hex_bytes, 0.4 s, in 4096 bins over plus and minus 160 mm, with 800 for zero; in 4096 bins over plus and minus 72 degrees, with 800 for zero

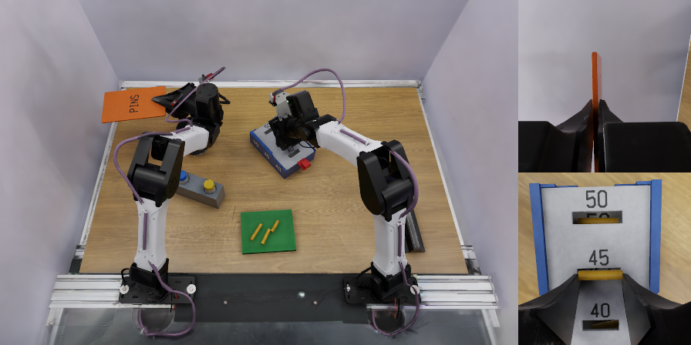R 69 906 631, -41 74 54, 80 0 60, 44. L -308 776 684, -84 1 54, 0 100 0, 4. Camera 979, -1 87 49, 100 1 0

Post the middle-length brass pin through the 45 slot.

7FA7F7801800800800F60800800800800800800FFF
